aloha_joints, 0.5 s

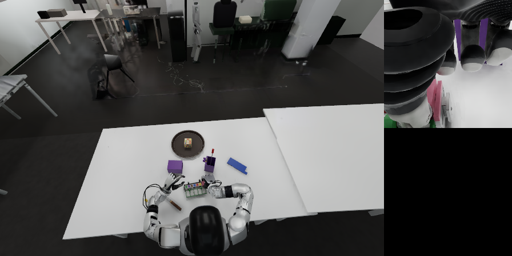R joints -61 -42 89 -23 46 66 -39, 299 -38 32, 1 29 -96, -100 -8 -4, 28, tips -7 -80 131, -8 -121 131, 4 -79 86, 19 -84 84, 33 -87 74. L joints -12 37 -20 26 30 -59 30, 287 87 152, 23 -94 -26, 53 -10 84, 29, tips -12 76 135, -14 117 134, -1 79 85, 14 83 83, 28 83 77. Camera -73 42 1062, 64 -2 -77, -6 -100 -2
[-0.209, 0.650, -0.341, 0.448, 0.518, -1.031, 0.516, 0.33, -0.012, 0.076, 0.135, -0.014, 0.117, 0.134, -0.001, 0.079, 0.085, 0.014, 0.083, 0.083, 0.028, 0.083, 0.077, -1.067, -0.736, 1.548, -0.409, 0.799, 1.160, -0.689, 0.33, -0.007, -0.080, 0.131, -0.008, -0.121, 0.131, 0.004, -0.079, 0.086, 0.019, -0.084, 0.084, 0.033, -0.087, 0.074]

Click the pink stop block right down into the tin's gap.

[-0.209, 0.650, -0.341, 0.448, 0.518, -1.031, 0.516, 0.38, -0.012, 0.076, 0.135, -0.014, 0.117, 0.134, -0.001, 0.079, 0.085, 0.014, 0.083, 0.083, 0.028, 0.083, 0.077, -1.085, -0.748, 1.527, -0.435, 0.830, 1.191, -0.667, 0.00, -0.007, -0.080, 0.131, -0.008, -0.121, 0.131, 0.004, -0.079, 0.086, 0.019, -0.084, 0.084, 0.033, -0.087, 0.074]
